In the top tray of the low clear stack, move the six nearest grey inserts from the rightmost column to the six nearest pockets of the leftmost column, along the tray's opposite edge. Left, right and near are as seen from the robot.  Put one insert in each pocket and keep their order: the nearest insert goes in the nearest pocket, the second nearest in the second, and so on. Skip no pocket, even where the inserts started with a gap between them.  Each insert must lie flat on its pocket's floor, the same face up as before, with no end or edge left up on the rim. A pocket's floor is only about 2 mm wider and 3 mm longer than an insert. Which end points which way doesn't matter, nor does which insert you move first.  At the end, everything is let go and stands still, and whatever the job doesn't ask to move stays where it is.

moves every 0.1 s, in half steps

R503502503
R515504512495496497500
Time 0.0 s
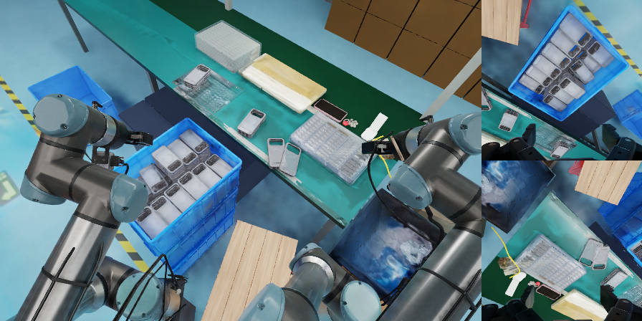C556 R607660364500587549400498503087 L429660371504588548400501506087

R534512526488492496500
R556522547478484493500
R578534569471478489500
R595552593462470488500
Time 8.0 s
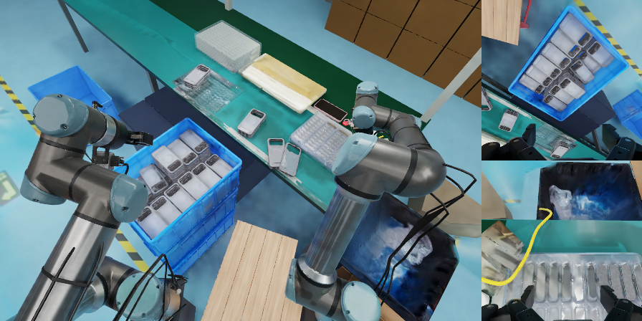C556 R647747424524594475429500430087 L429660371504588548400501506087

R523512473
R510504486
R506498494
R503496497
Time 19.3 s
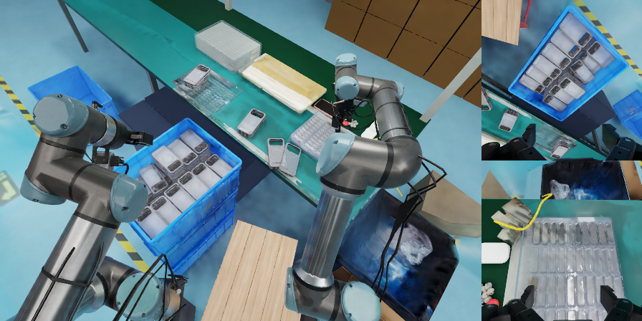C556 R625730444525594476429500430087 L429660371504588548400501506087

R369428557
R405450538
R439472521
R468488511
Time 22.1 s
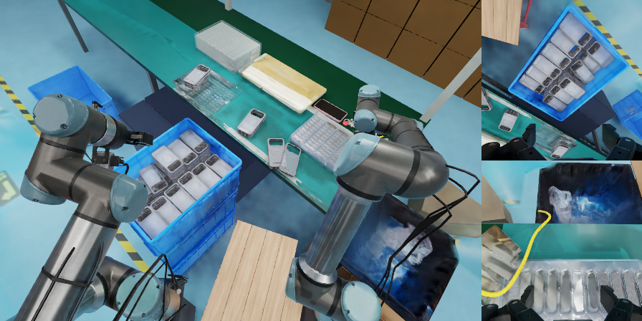C556 R648748422524594475429500430087 L429660371504588548400501506087

R506498494
R503496497
R502496499
hold
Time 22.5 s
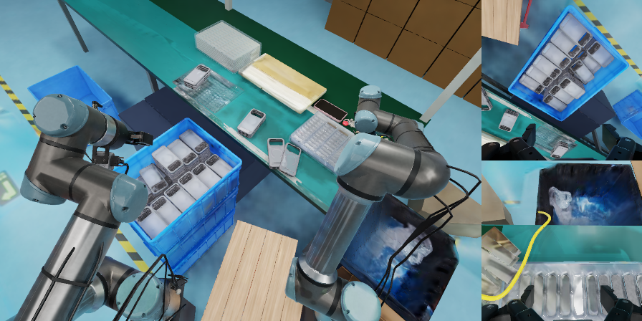C556 R649748421524594475429500430087 L429660371504588548400501506087

hold
hold
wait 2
R500504500500500500460
R500506500500500500460
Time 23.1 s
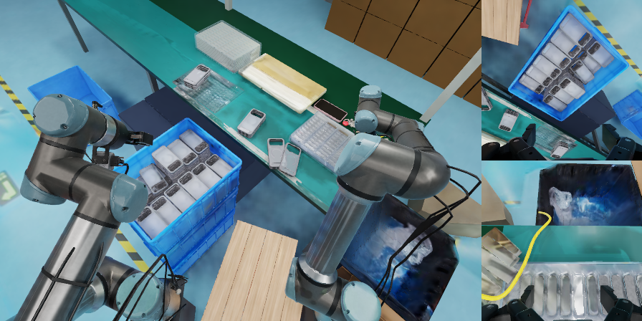C556 R649747421524594475429500430087 L429660371504588548400501506087

R500508500500500500460
R500512500
R499514498500500500460
R499516498500500500460
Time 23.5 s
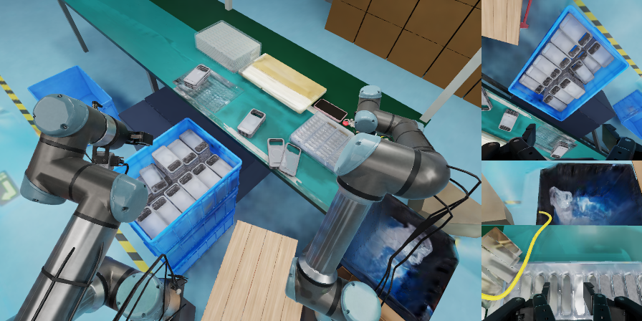C556 R649748422525594476429500430047 L429660371504588548400501506087

R499514498500500500471
R499514498500500500472
R499514498498500501482
R499514498498500501494
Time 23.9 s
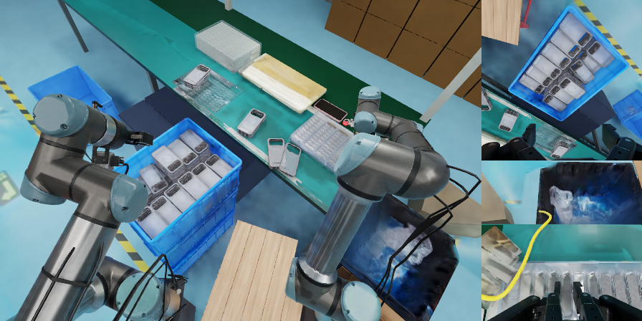C556 R649749422525594476429501430020 L429660371504588548400501506087

R499514498
R499514498
R499514498
R497514499
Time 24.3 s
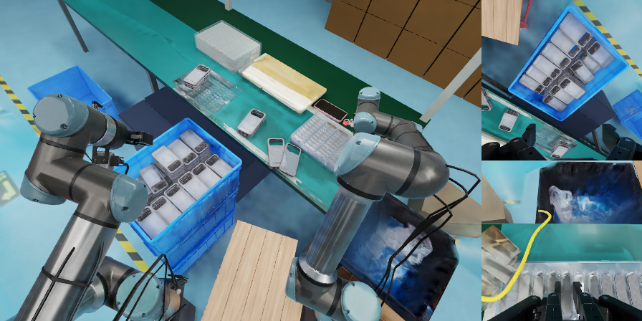C556 R649750421525594476429500430019 L429660371504588548400501506087

R497514499
R497514499
R497512499
R499510498
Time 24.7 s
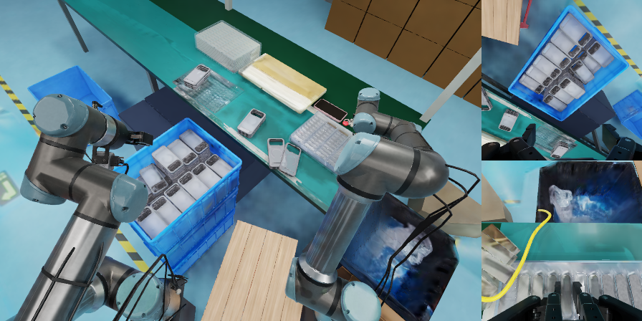C556 R649751421525594476429500430019 L429660371504588548400501506087

R499508498
R499506498
R499506498
R500504500
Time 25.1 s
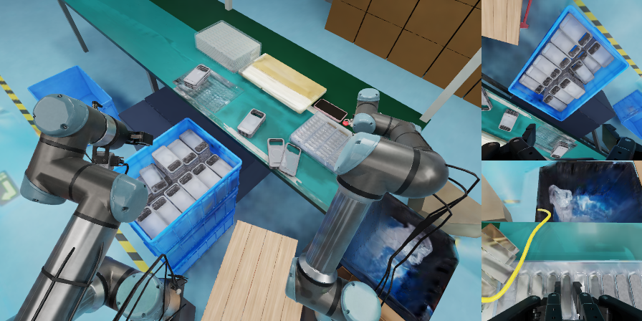C556 R649751421524594475429500430019 L429660371504588548400501506087

hold
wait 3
R500500500500500500493
R500500500500500500493
R500498500500500500493
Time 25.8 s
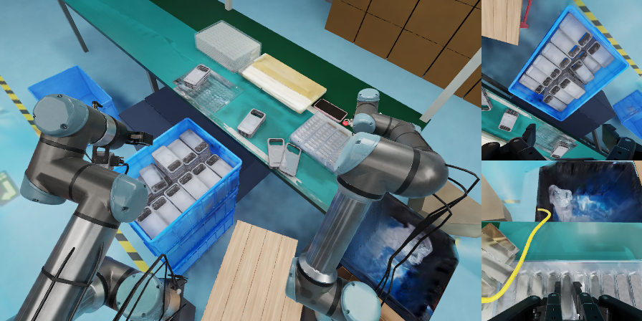C556 R649752421524594475429500430019 L429660371504588548400501506087

hold
R497486499
R497474499
R497466499
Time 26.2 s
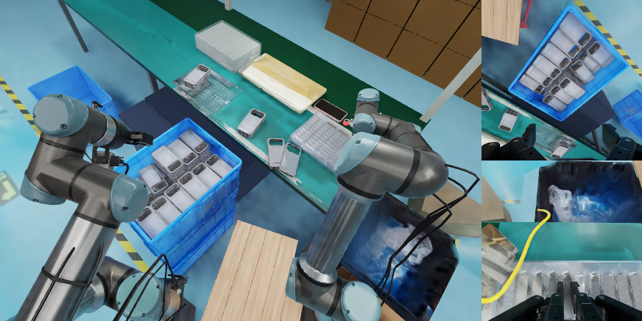C556 R649751421524594475429500430013 L429660371504588548400501506087

R501468502
R501474504
R501482504
R501488504
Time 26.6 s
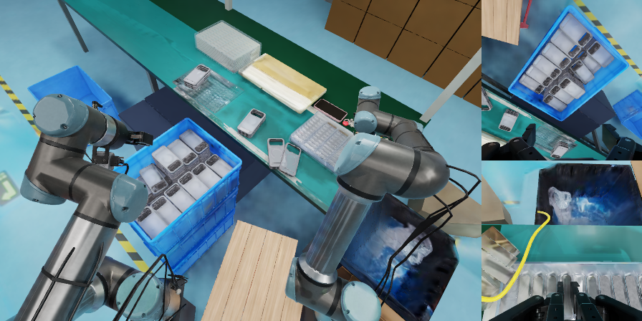C556 R649749421524594475429499430013 L429660371504588548400501506087

R501490502
R501492502
R501494502
hold
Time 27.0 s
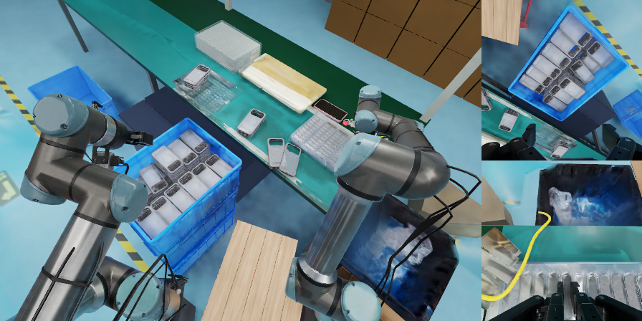C556 R649748421524594475429500430013 L429660371504588548400501506087

hold
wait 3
R494502508
R480502534
R454500570
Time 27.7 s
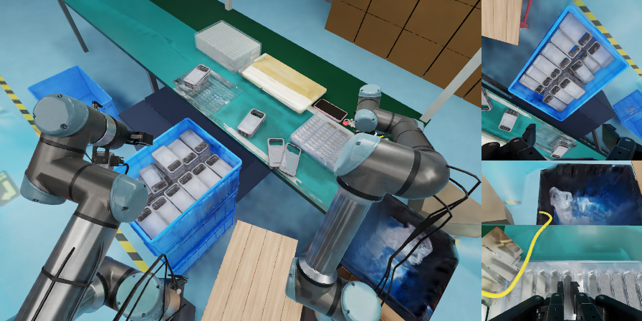C556 R648747423525594476429500429013 L429660371504588548400501506087

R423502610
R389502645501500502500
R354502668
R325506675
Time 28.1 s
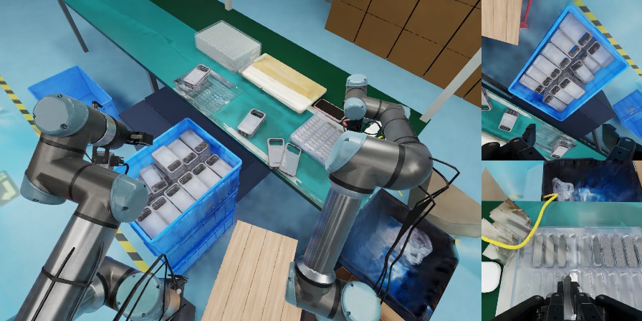C556 R637746439524594476429500429013 L429660371504588548400501506087

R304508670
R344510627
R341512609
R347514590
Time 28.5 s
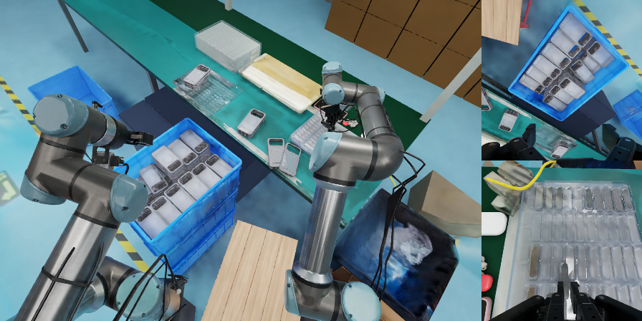C556 R618747455524594476429500429012 L429660371504588548400501506087

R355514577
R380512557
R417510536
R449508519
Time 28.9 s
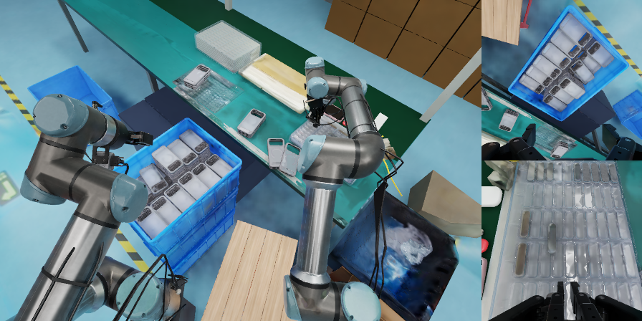C556 R602748464524594476429500429012 L429660371504588548400501506087

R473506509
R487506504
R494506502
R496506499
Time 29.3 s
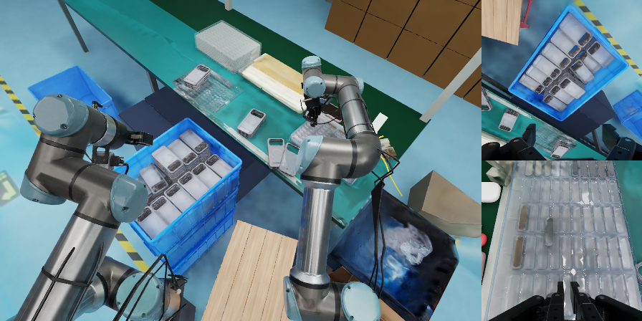C556 R599748465524594476429500429012 L429660371504588548400501506087

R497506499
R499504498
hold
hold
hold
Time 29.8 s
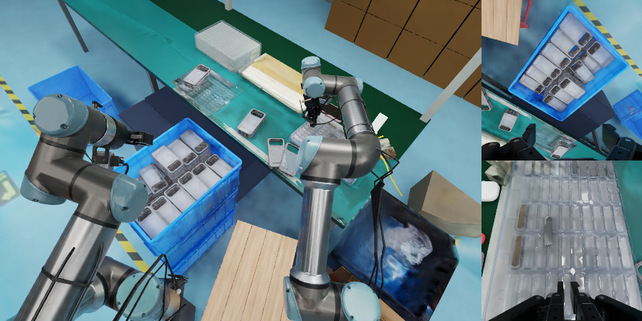C556 R599749465524594476429500429012 L429660371504588548400501506087

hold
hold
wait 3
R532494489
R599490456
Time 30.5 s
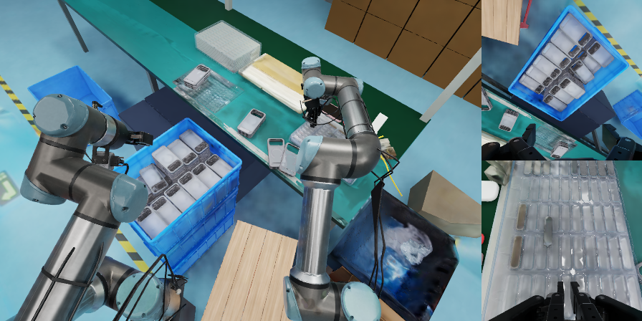C556 R600749464524594476429500429012 L429660371504588548400501506087

R660484418
R674484403499498498500
R637488418
R590492442
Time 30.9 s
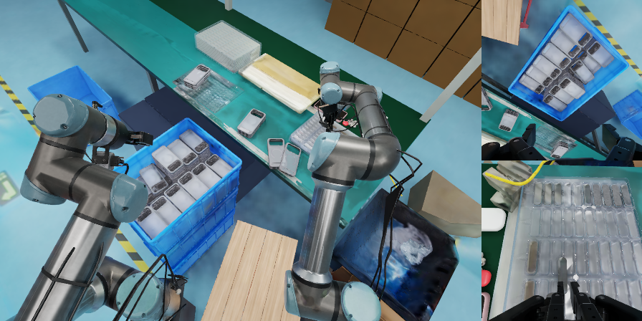C556 R618748455524594476429500429012 L429660371504588548400501506087

R548494467
R524496483
R510496492
R505496496
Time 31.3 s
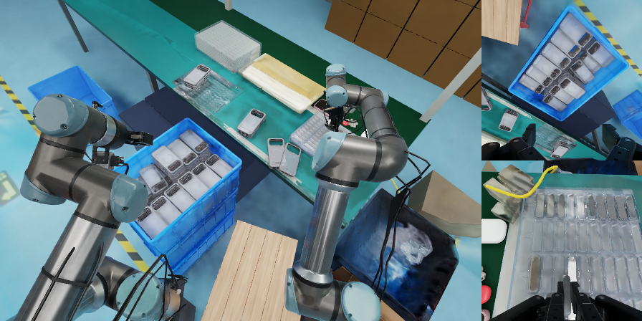C556 R622747452524594475430500429012 L429660371504588548400501506087

hold
hold
hold
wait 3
R498504501500500500509
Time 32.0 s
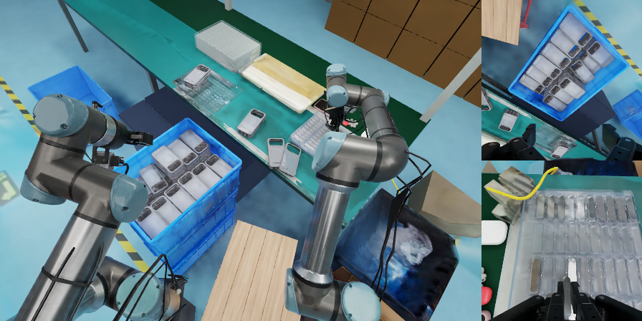C556 R623747452525594476430500429012 L429660371504588548400501506087

R498508501500500500509
R498510501500500500509
R498514501500500500509
R498516501
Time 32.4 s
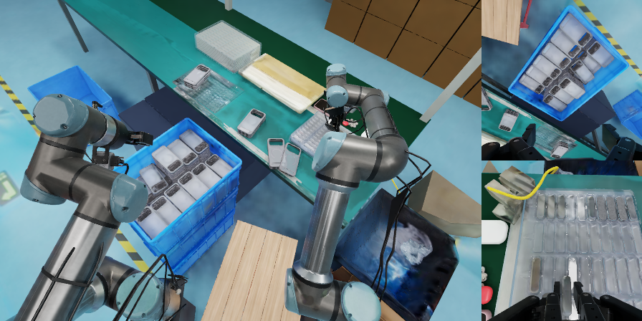C556 R623747452525594476430500429021 L429660371504588548400501506087

R499516498
R499516498
R499516498
R499516498
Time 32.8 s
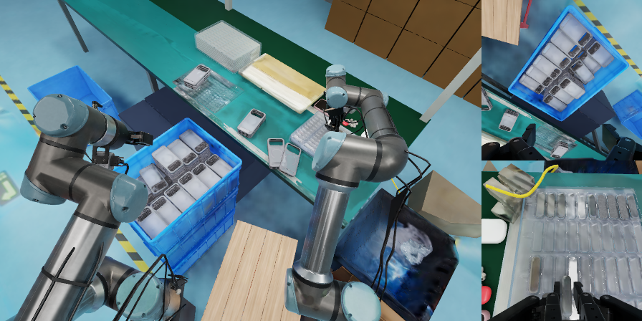C556 R623748452525594476430500429021 L429660371504588548400501506087

R499516498
R499516498
R499516498
R499514498
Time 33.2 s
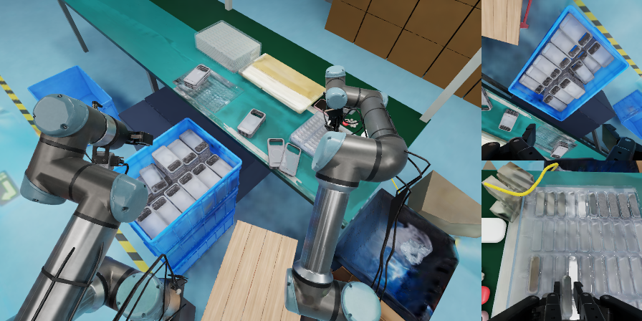C556 R623749452525594476430500429021 L429660371504588548400501506087

R499514498
R499514498
R499514498
R499512498
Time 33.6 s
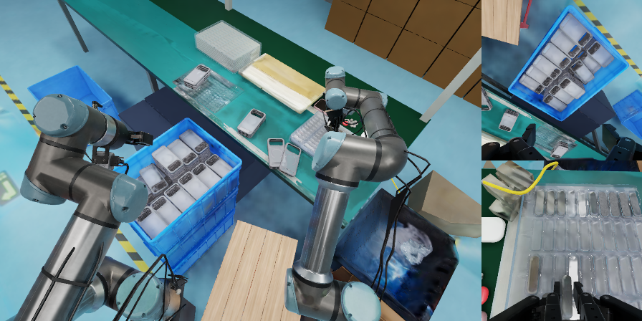C556 R623750452525594476430500429021 L429660371504588548400501506087

R499510498
R497508499
R499508498
R497506499
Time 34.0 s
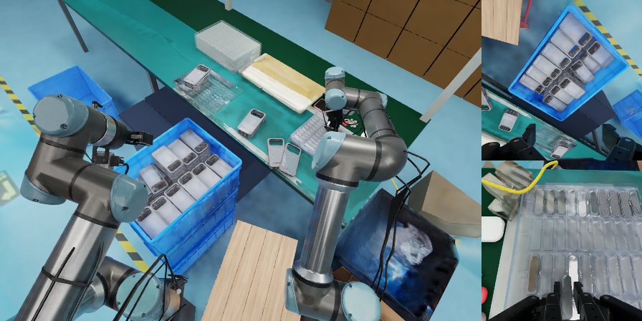C556 R623751452525594476430500429021 L429660371504588548400501506087

R499506498
R500502500
hold
hold
hold
R500500500
R500502500
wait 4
R500500500500500500491
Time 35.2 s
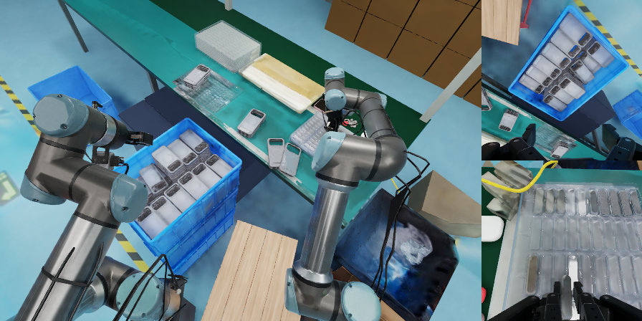C556 R622751452525594476430500429021 L429660371504588548400501506087

R500500500500500500491
R500500500500500500491
hold
R497488499
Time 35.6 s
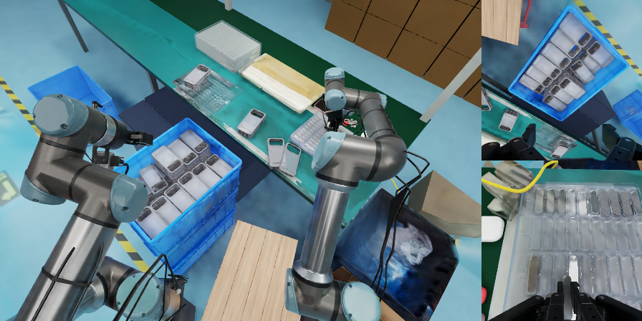C556 R623751452525594476430500429013 L429660371504588548400501506087

R497476499
R497472499
R498474501
R501474502
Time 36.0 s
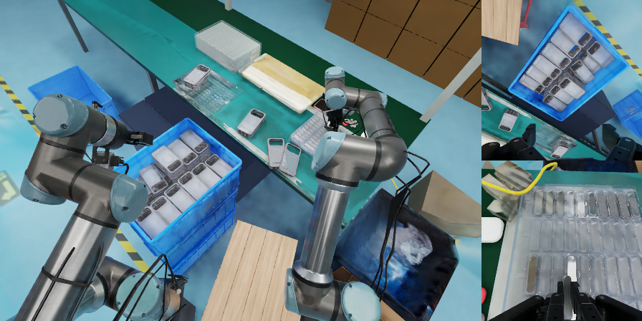C556 R622750452525594475430500429013 L429660371504588548400501506087

R501482502
R501486502
R501488502
R501488502
